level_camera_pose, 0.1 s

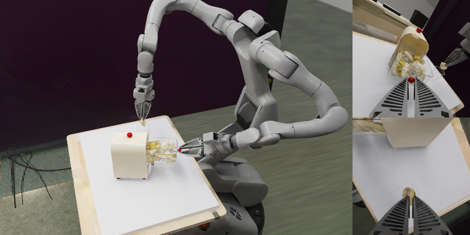R -174 971 1418, -11 99 -3, -99 -11 9, 8. L 28 983 1174, -86 42 28, 4 -49 87, 14. Camera 1123, 0 56 83, 100 0 0
R457743604489599497401489509008 L507746544414542528504451587014

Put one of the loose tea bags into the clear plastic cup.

R457746604489599498401489509000 L507746544413542528504451587008
